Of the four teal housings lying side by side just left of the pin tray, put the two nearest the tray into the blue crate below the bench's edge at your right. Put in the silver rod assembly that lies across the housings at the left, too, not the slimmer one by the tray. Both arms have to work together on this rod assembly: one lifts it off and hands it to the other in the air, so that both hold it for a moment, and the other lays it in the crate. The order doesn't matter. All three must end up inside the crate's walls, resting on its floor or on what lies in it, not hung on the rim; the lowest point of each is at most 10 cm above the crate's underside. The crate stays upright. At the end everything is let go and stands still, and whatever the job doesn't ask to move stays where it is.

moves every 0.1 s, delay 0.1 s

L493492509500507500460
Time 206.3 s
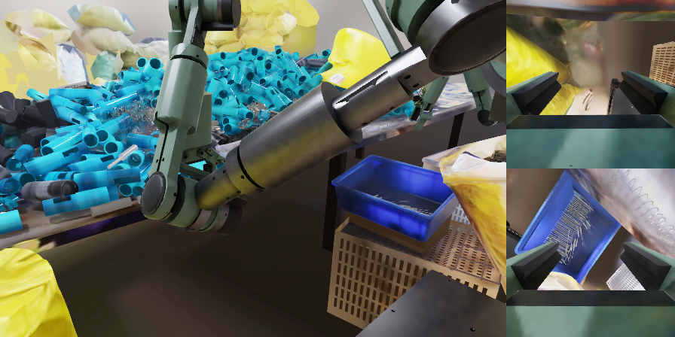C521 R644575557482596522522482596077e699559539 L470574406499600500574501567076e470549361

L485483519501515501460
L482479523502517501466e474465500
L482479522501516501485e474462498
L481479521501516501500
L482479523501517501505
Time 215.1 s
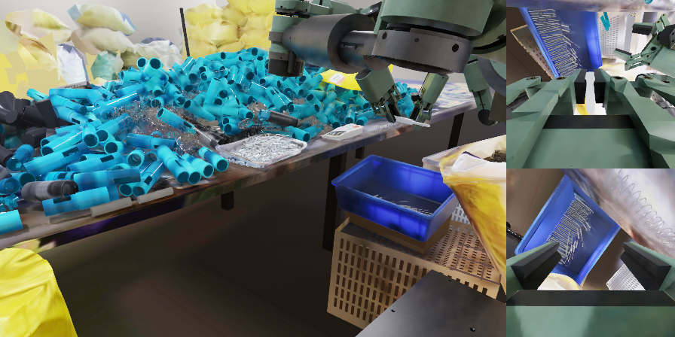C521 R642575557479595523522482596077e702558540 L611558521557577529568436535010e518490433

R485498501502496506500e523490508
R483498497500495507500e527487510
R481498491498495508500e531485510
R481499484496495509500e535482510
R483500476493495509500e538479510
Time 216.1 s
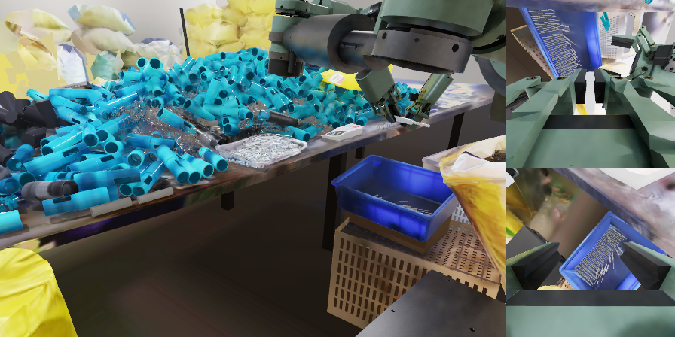C521 R626572531449585491515519597077e736537549 L611558521557577529568436535010e518490433

R502487456474509504500e537463502
R502482461473512503500e533462501
R501479468473514502500e531462499
R500477477474516500500e527463498
R498477486475517499500e524464497
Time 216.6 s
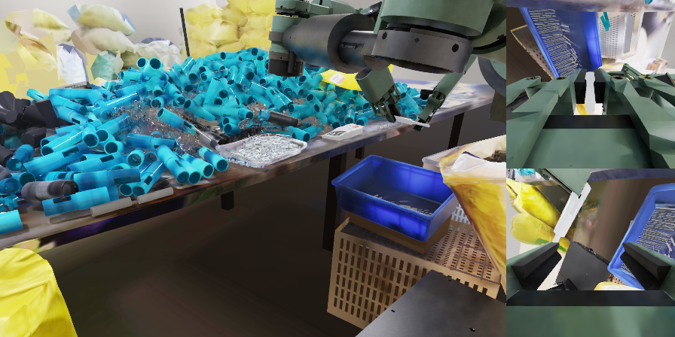C521 R626562512439571465533563570077e752518549 L611558521557577529568436535010e518490433

R497478494477517500500e522466496
R496480501480517499500e519469495
R497484505483516498500e514474496
R497488508487513499500e512479495
R497491508490510499500e508484496
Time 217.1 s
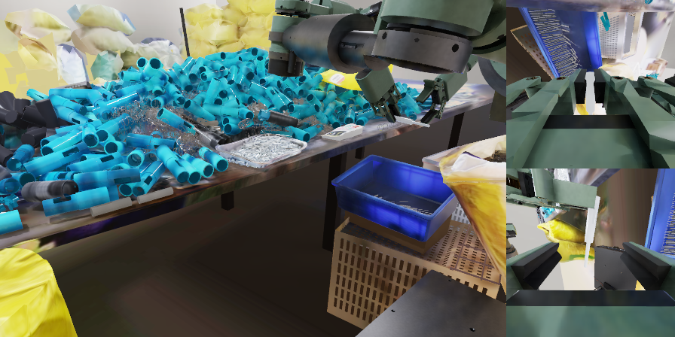C521 R624552512429558461548581533077e761505547 L611558521557577529568436535010e518490433

R499495505494506499500e505490498
R500498503e503496498
hold
hold
hold
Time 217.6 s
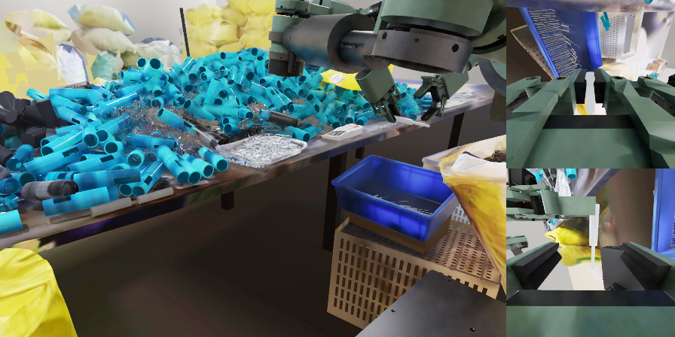C521 R624551512428557462551582526077e761504547 L611558521557577529568436535010e518490433

hold
R496505498e496508502
R486516492e486528506
R476523488499501500500e476541509
R477517489e477534508
R489506494e488516504
R497501499
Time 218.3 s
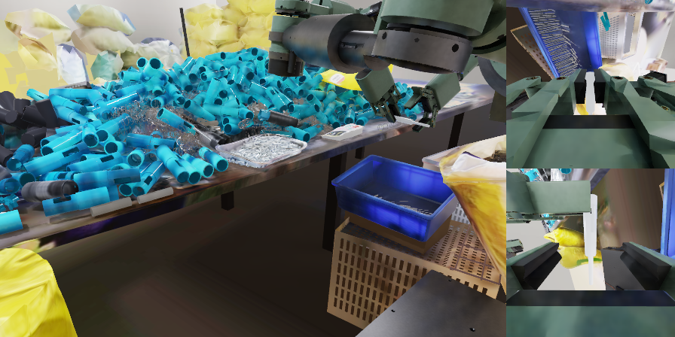C521 R616559508427557462552582524077e755514550 L611558521557577529568436535010e518490433

hold
hold
hold
R500500500500500500460
R500500500500500500460
R500500500500500500460
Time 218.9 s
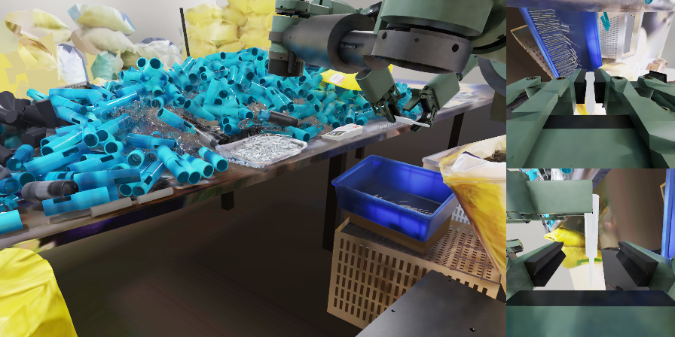C521 R616559509427557462552582524049e754515550 L611558521557577529568436535010e518490433

R500500500500500500460
R500500500500500500470
R500500500500500500483
R500500500500500500489
R500500500500500500489
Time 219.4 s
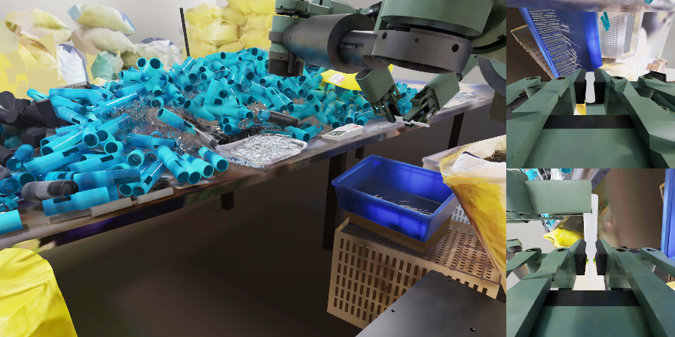C521 R616559509427557462552582525011e754515550 L611558521557577529568436535010e518490433

R500500500500500500489
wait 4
L500500500500500500526
L500500500500500500526
L500501500500500500524
L500500500500500500508
hold
hold
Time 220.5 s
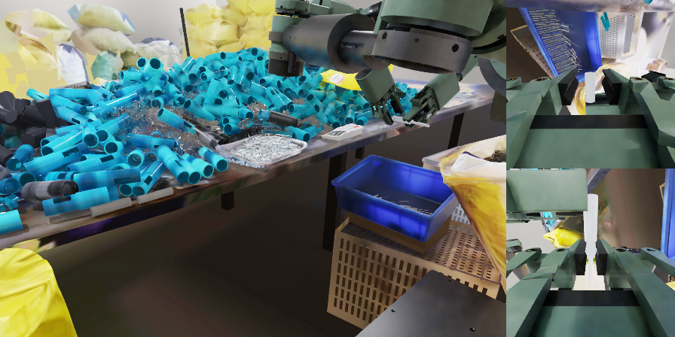C521 R616559509427557462552582525011e754515550 L611558521557577529568436535034e516488432

hold
L491487495
L482474491
L477461491501500500510
L478455490500500500510
L487472495500500500508
L497492499
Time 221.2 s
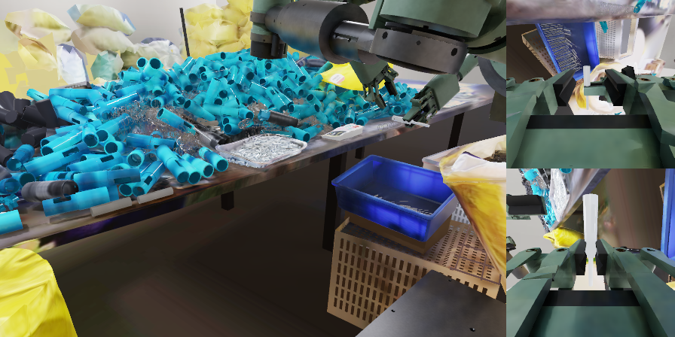C521 R616559509427557462552582525011e754515550 L601541518557576530567435535042e509481430

hold
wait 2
R500507503501500499490e498503501
R499526512503500496490e492511502
R498552523506500491490e483521504
R500577531509499487490e474529506
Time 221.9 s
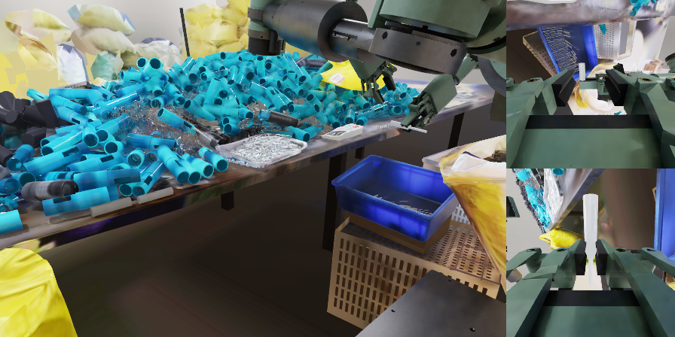C521 R616570514431564465557577528011e750520550 L601541517557576530568435535042e508479429

R505595534511497483490e467533506
R513606534512495478490e460535506
R520607534514494476490e455534506
R527601534515493475490e454529504
R531587534515492475490e455524503
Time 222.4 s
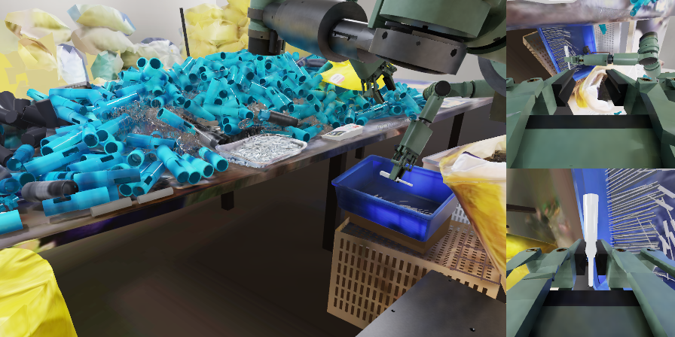C521 R625624532466592479578540549011e732535553 L601541517557576530568435535042e508479429

R529567532514492478490e459519502
R524546527511494483490e469513501
R514525517507496490490e481506501
R504509506503498497490e493502500
hold
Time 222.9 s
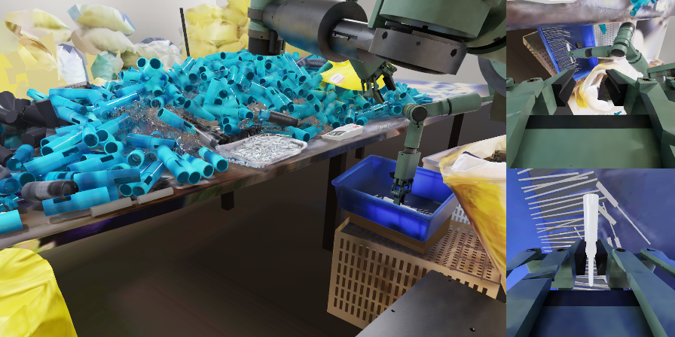C521 R636646544492599493579510560011e718542554 L601541517557576530568435535042e508479429

hold
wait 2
R500505500
R500511501
R500508500500500500515
R500502499499500500515e501506496
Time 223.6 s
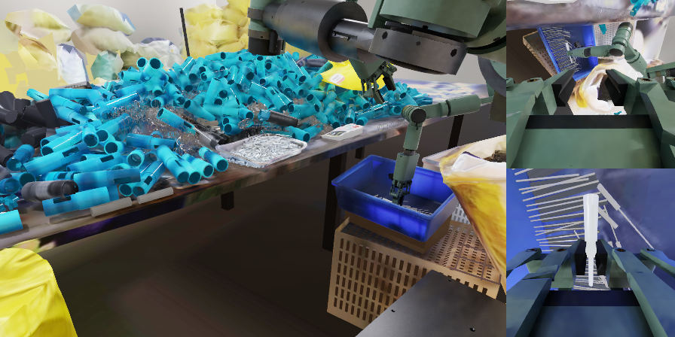C521 R635648544491599494579511561011e717543553 L601541517557576530568435535042e508479429

R500500500500500500514e501505496
R501500500500501500505
hold
hold
hold
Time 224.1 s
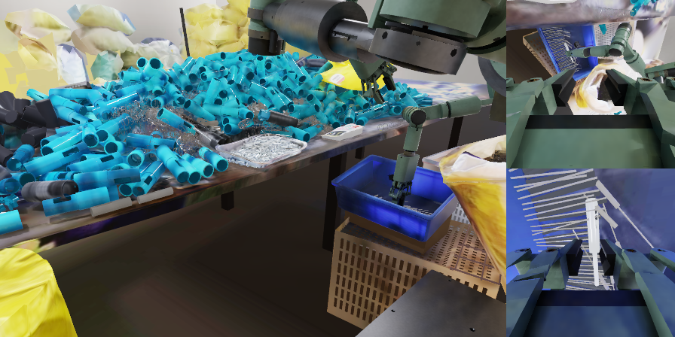C521 R636649544491599494579511561024e719543552 L601541517557576530568435535042e508479429

R499483498499501501500
R499465495497501503500
R493467488494503509500
R488475481491505513500
R489468480490505513531
R489458483490505513531
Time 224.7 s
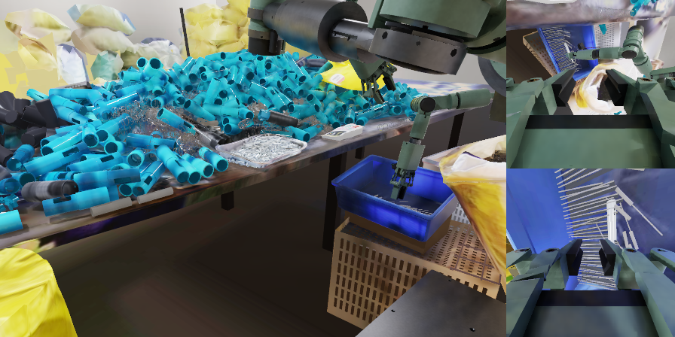C521 R631633537475595482579531553032e728538553 L601541517557576530568435535042e508479429

R489452485491504513522
R492451486492504512505
R493450488493504512500
R494450489494503511500
R495450489495503511500
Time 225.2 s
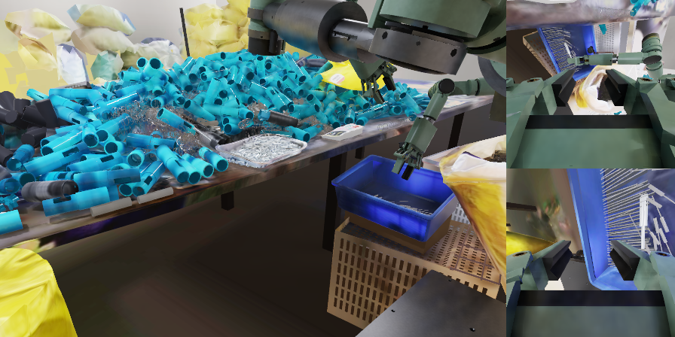C521 R626607529453584472572555542054e743528551 L601541517557576530568435535042e508479429

R495449489495503511500
R497449489495502510500
R498449489495502509500
R499450487495502508500
R499450486495501508500
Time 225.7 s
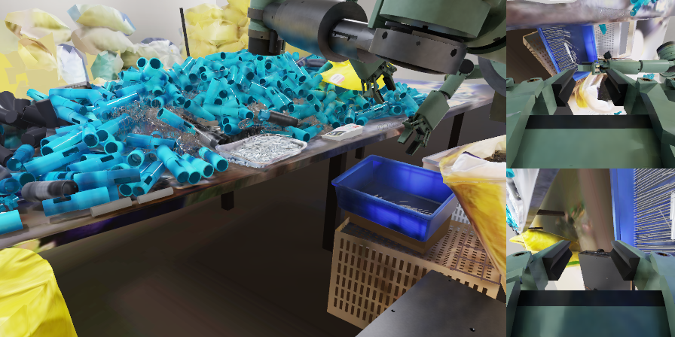C521 R624579523437571467562571533054e754516550 L601541517557576530568435535042e508479429

R500451485496501508500
R501451484496501508500
R501452482496500507500
R502452481496500506500
R502472489498500504500
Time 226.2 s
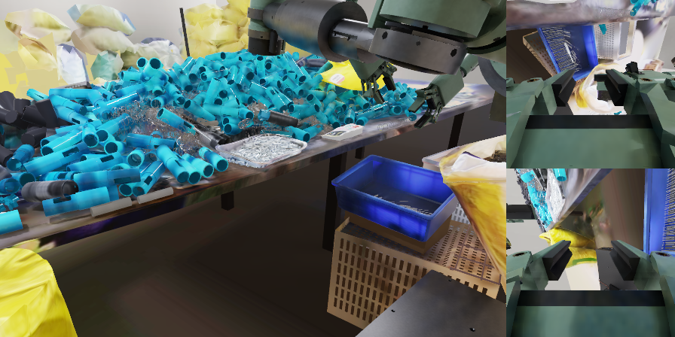C521 R624553513428558462552581527054e761504548 L601541517557576530568435535042e508479429

R501493497
hold
hold
hold
L489503503500500502500e498499499
L458513511501499508500e493500497
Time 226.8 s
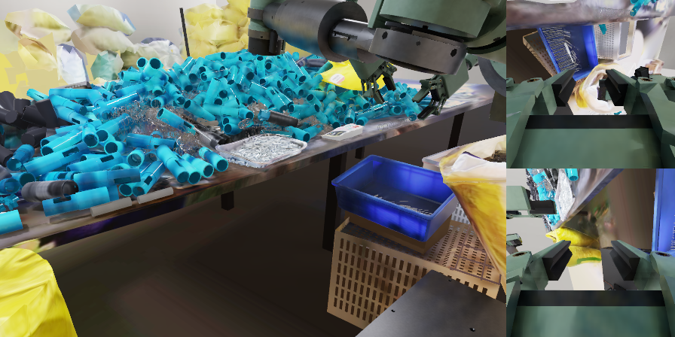C521 R624551513427557462550582526054e763500547 L601542517557577529568436535042e506480429

L418526518500498514500e486502494
L381535518498497519500e480503492
L354538507495497521500e476504489
L338537489491497522500e473505487
L334532469488497521500e473505486
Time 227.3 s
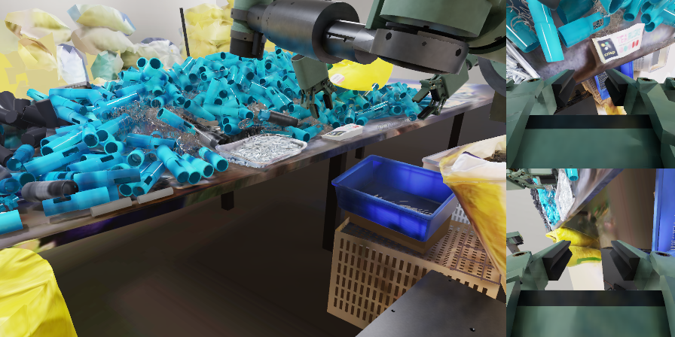C521 R624551513427557462550582526054e763500547 L537559521527593525585465540042e498481425

L343525451485497518500e473505485
L360517440484497515500e476505485
L389510438485497511500e479504487
L420505446488497507500e483503489
L454501466493498503500e489502492
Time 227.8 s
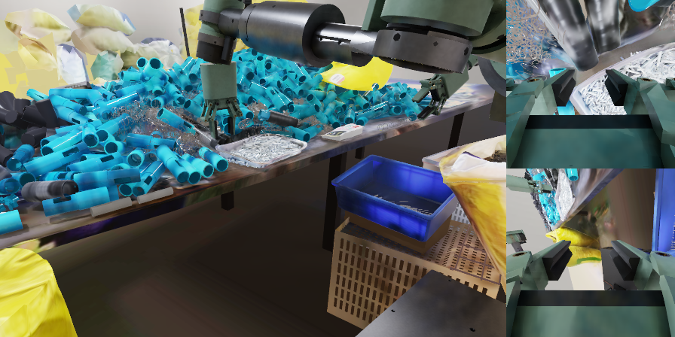C521 R624551513427557462550582526054e763500547 L471567493501600500588499548042e488483419

L482500487e496501497
L496500497
hold
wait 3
L500506500
L500512500
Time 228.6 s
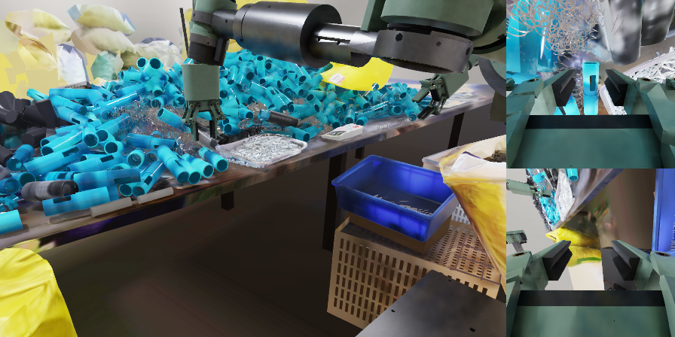C521 R624551513427557462550582526054e763500547 L466568489501600498587500549042e485484417

L499515499
L499510499
L500510499
L500513500
L500515500
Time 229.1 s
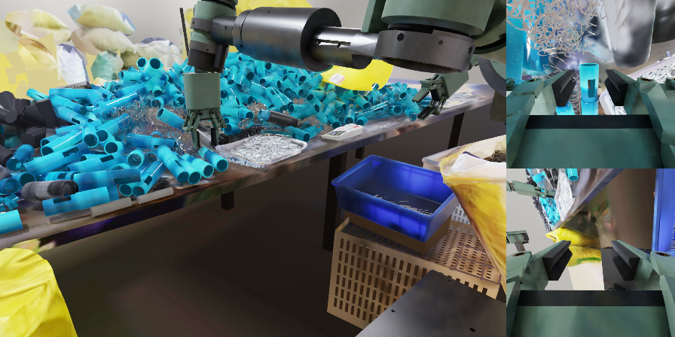C521 R624551513427557462550582526054e763500547 L467574489502600498588500548042e485487417

L500515499
L500514499
L500509499
L500504500500500500460
L500501500500500500460
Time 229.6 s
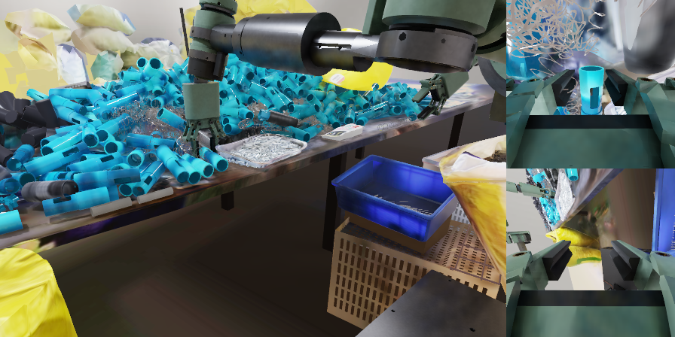C521 R624551513427557462550582526054e763500547 L466580489502600498587500548033e484490417

L500500500500500500467
L500500500500500500469
L500500500500500500469
L500500500500500500469
L500497500500502500490
L499495500500504500490
L499476500
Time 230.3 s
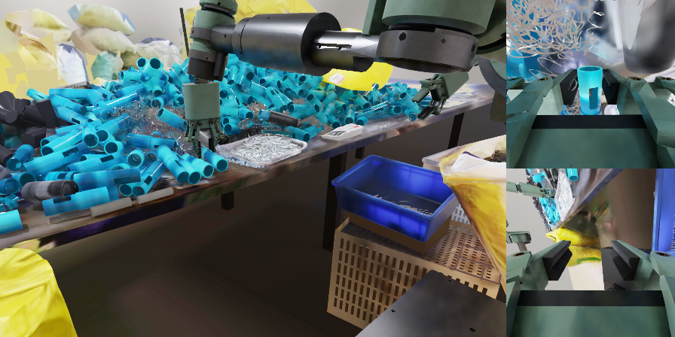C521 R624551513427557462550582526054e763500547 L466579489501600498589500546031e485488417

L500458500
L502447502
L504445502
L520450507504500493490
L534456511508500486490
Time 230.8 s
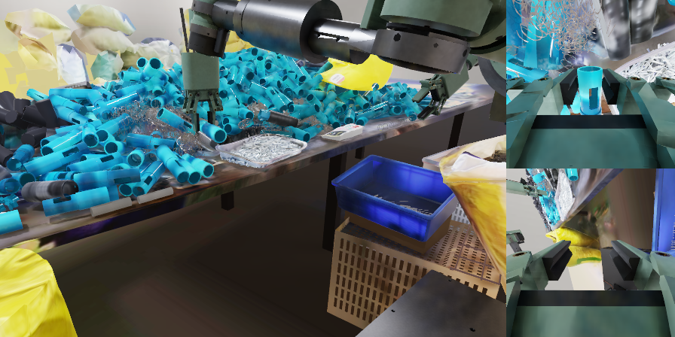C521 R624551513427557462550582526054e763500547 L470555490505600500589496545031e485479417

L522475507505500491490
L504492501
hold
hold
hold
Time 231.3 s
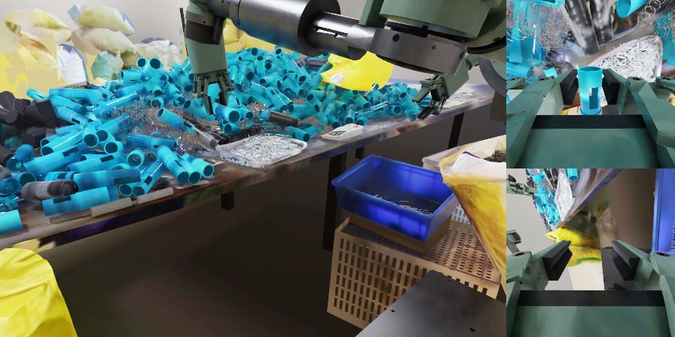C521 R624551513427557462550582526054e763500547 L476548492513599505588486545031e484475415

hold
L508502507501500500490e501501501
L530508524504500499490e508504507
L562516545508501497490e517509514
L594521558510502495490e527513521
L623523561511502492490e536516525
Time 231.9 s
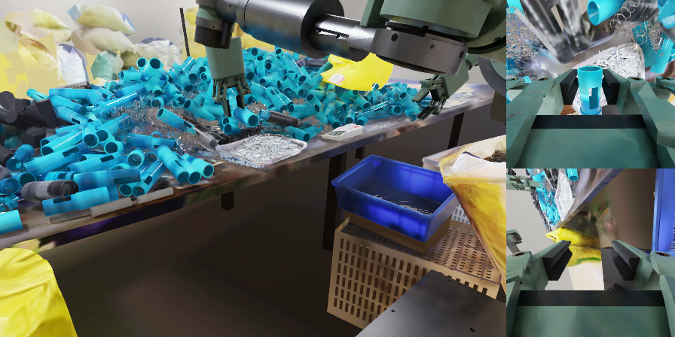C521 R624551513427557462550582526054e763500547 L498554508516598514587479544031e491478420

L648521555512502487490e541518525
L663517541511502483490e543519523
L667510524508502481490e545520521
L659503507505502481490e545519518
L639498494503502482490e539516513
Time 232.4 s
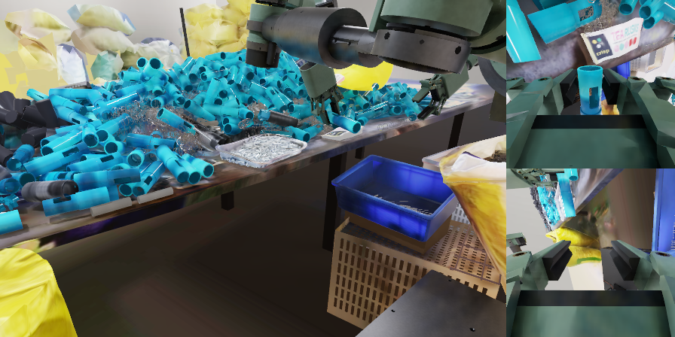C521 R624551513427557462550582526054e763500547 L580561527544585530577447537031e510486430

L606495487501502485490e529512508
L563496489500501490490e517507504
L523498496500500496490e507503502
L504500499
hold
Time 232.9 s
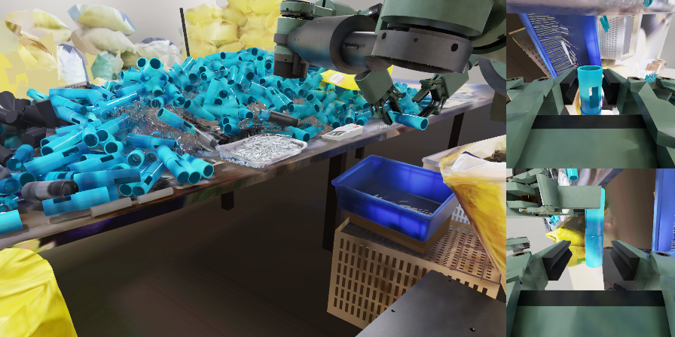C521 R624551513427557462550582526054e762502547 L611559523557576530568435535031e521490434

hold
hold
R492508497499499500500e491517504
R477524490499497499500e472547512
R471526487500496500500e465552513
R482512492e480527507
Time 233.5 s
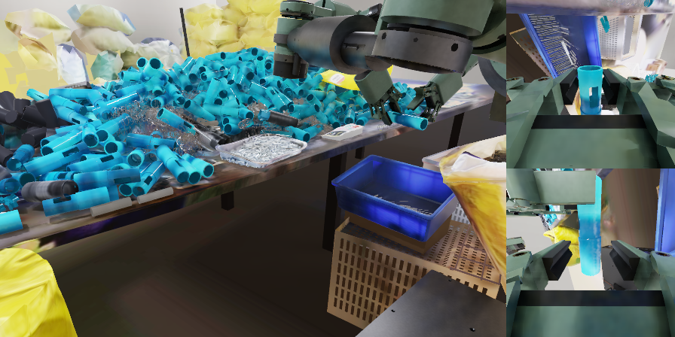C521 R617559509429557459550582527054e757510549 L611559523557576530568435535031e521491434

R495503498
hold
hold
hold
R500499500500500500460
R500500500500500500460
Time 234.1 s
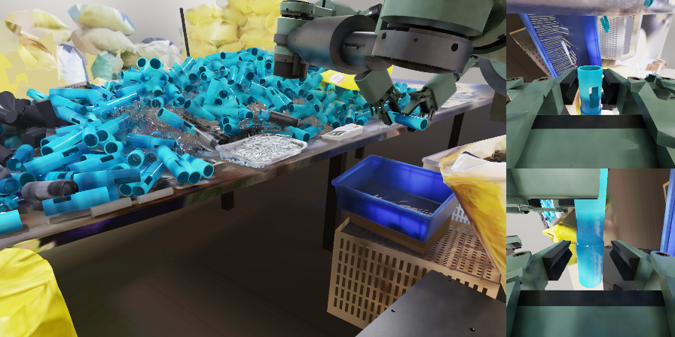C521 R616559509429557459550582527044e753516551 L611559523557576530568435535031e521491434

R500500500500500500460
R500500500500500500468
R500500500500500500468
R500500500500500500468
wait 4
L500500500500500500519
L500500500500500500519
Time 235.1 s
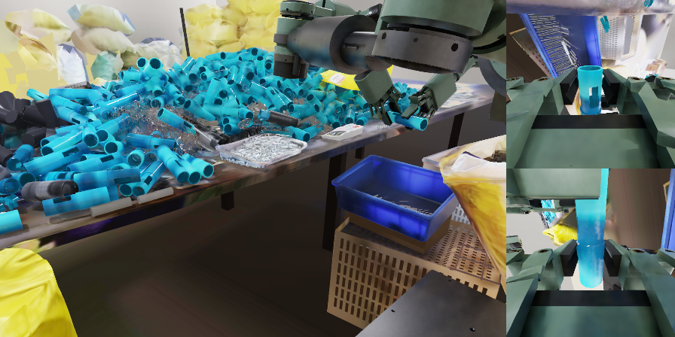C521 R616559509429557459550582527032e753516551 L611559523557576530568436535032e521491434

L500500500500500500518
L500500500500500500509
hold
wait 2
L491487496
L482473491
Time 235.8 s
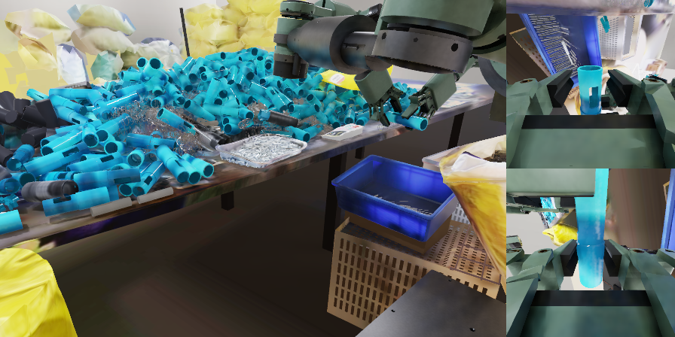C521 R616559509429557459550582527032e753516551 L610558522557577529568436536048e518489433

L477461491500500500496
L478455490
L487472495
L496492499
hold
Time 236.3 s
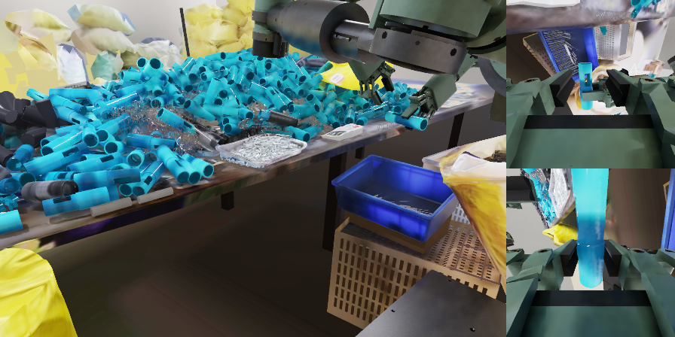C521 R616559509429557459550582527032e752517551 L601542520557576530568435535044e510480430

hold
R500505501500500499490e498502501
R500519507502500496490e494508502
R501537514505499493490e487516503
R501555519507498490490e480523504
R504570523509497486490e473527505
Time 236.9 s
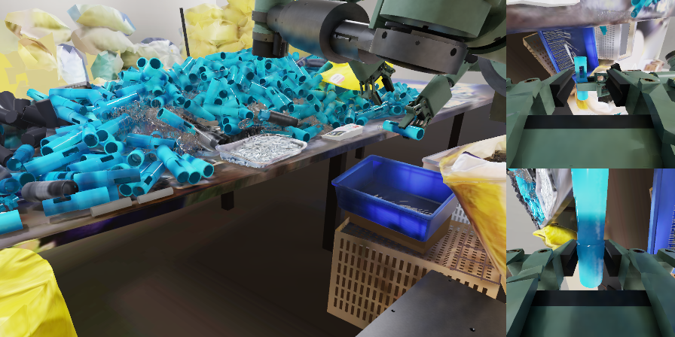C521 R616574514436566462558575533032e747522552 L601542520557576530568435535044e510481430

R507581527511497482490e466530505
R511587530512496479490e461532505
R517589533514496477490e457530503
R522585535515496476490e455528502
R526576538516495475490e453525501
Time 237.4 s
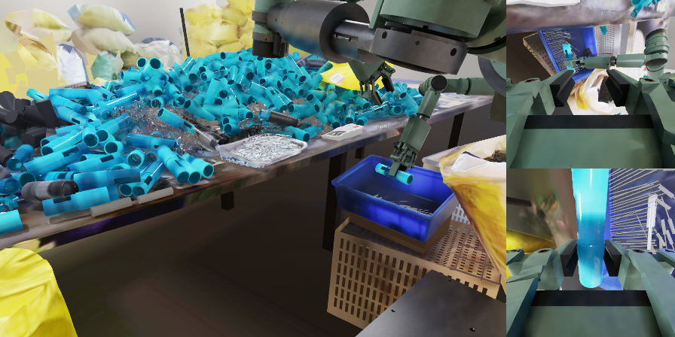C521 R625620531470593478577537551032e727536553 L601542520557576530568435535044e510481430

R527563540517496475490e452521500
R526549540517496477490e454517499
R523534538516497480490e459513498
R519521533514498483490e465510497
R513512525511498487490e473507498
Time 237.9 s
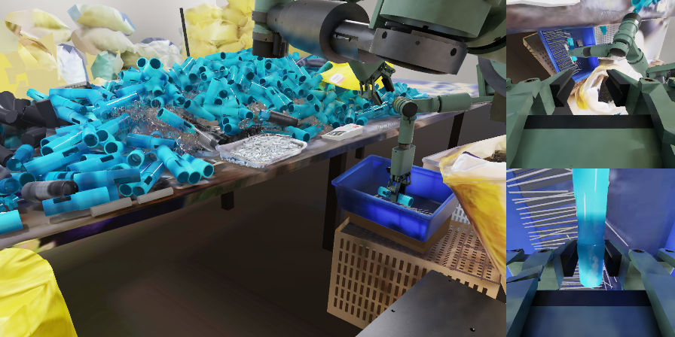C521 R639644552510599506579488560032e708545553 L601542520557576530568435535044e510481430

R507505515507499493490e484503499
R502501506503499497490e494501500
hold
hold
hold
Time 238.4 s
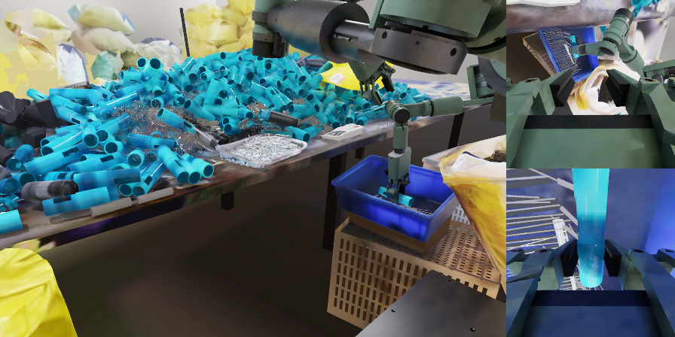C521 R640645555516598513578479560032e701547552 L601542520557576530568435535044e510481430

hold
R499506500
R499511500
R500508499499500500515
R501502500499500500515e503505496
R501500500500500500514e503505496
R501501499500501500507
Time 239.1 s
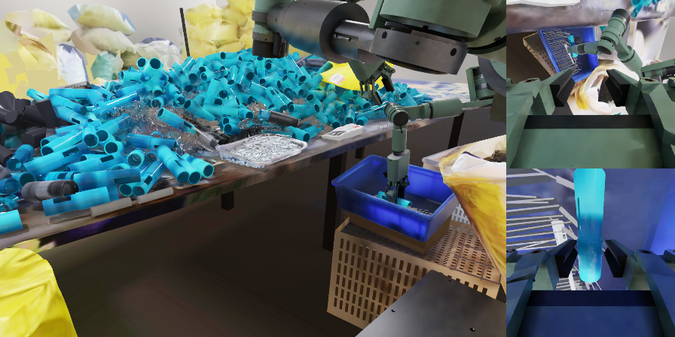C521 R640647556516598512577479560044e701548551 L601542520557576530568435535044e510481430

hold
hold
hold
R497485494498500502500
R493470489497500504500
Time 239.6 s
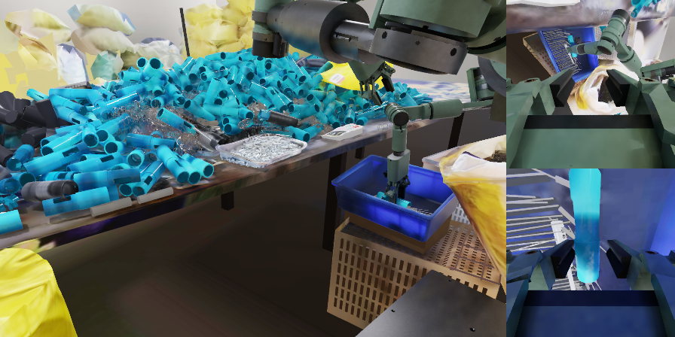C521 R640646555515598511578481560044e703548551 L601542520557576530568435535044e510481430

R495480487495501506500
R497494486493502508500
R499499486492502508500
R500500489494501506500
R496492484493502509510
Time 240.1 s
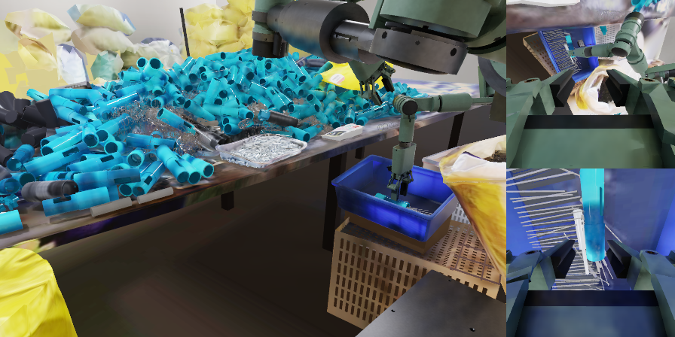C521 R638640548504600500580497559044e712545552 L601542520557576530568435535044e510481430

R493484477490503512510
R491474477489503514508
R490467479489503515500
R490460480490504515500
R490456481490504515500
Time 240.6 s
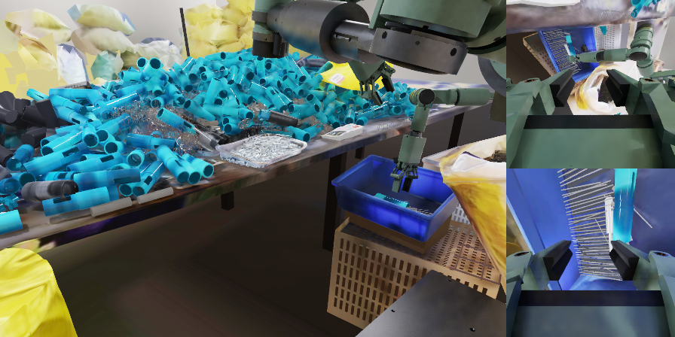C521 R632625536478596482580529553053e728540551 L601542520557576530568435535044e510481430

R490452482491503515500
R491450484492503515500
R492448485492503514500
R494448486493503513500
R495447486494503512500
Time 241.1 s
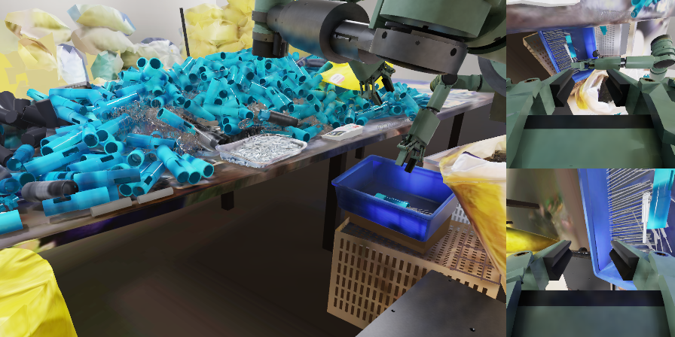C521 R627598527452582470571557542053e744531549 L601542520557576530568435535044e510481430

R496447486494503512500
R496447486494502511500
R497448486495502510500
R498447485495502510500
R499448484495502509500
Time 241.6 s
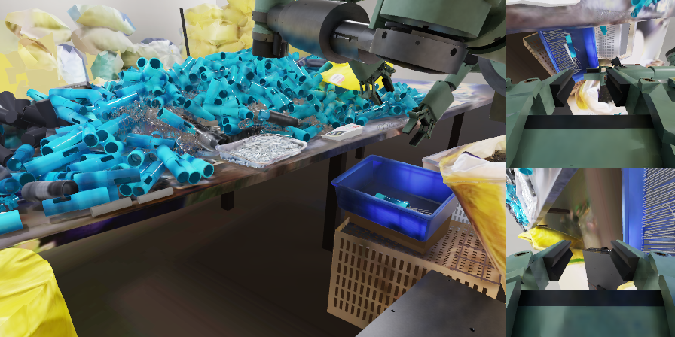C521 R624570519435567464559574532053e756518547 L601542520557576530568435535044e510481430

R499448483495502509500
R500448482495502508500
R501471490497501504500
R501494497
hold
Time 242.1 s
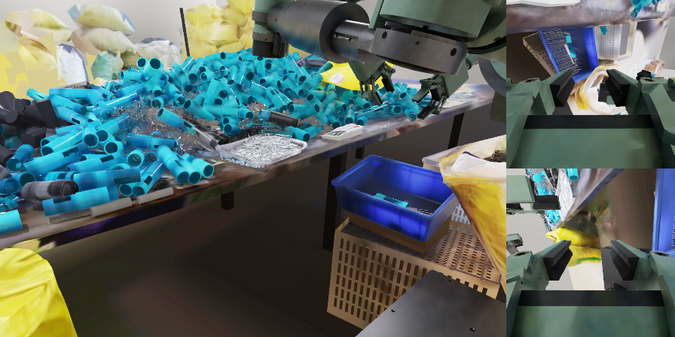C521 R624551513427557462551582526053e762507545 L601542520557576530568435535044e509480430

hold
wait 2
L485505499500500503500e494499498
L443517494497499510500e478497491
L391531482494497518500e457495481
L346540466490494524500e440494468
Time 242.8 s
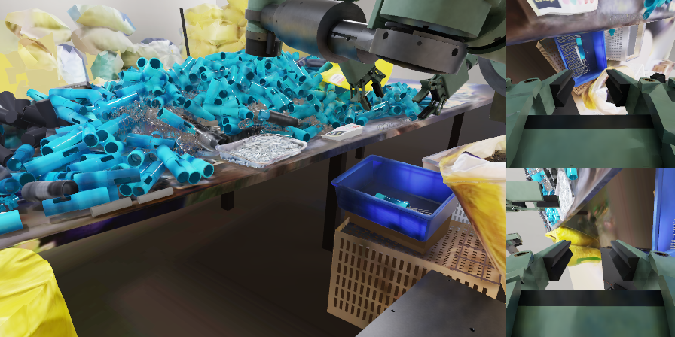C521 R624551513427557462551582526053e762507545 L579550516546585527575447539044e501480426

L400525475493496515500e462496478
L389523461491495516500e460497473
L342529429484493524500e445496456
L386518450489494516500e462497469
L404512441488494513500e467498467
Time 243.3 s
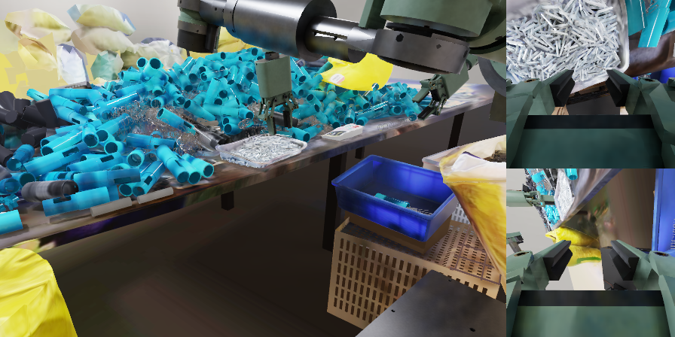C521 R624551513427557462551582526053e762507545 L511564491511599510582485555044e477477409

L381512415483493517500e461497456
L384506413484492517500e463497455
L435501444490495509500e478499471
L476501478496498503500e492500489
L496500496
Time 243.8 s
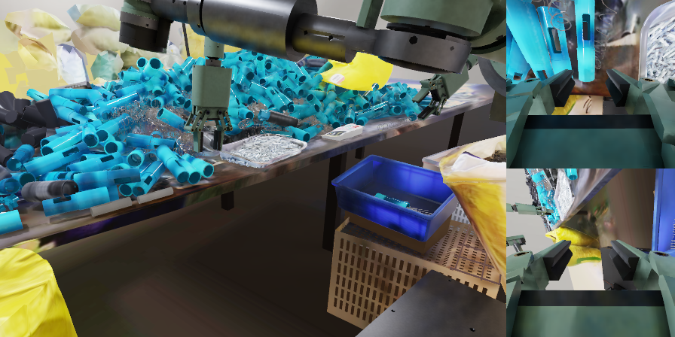C521 R624551513427557462551582526053e762507545 L471566460491599490577514562044e464477394

hold
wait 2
L500506499500500500495
L500512498500500500495
L500515497
L500510498
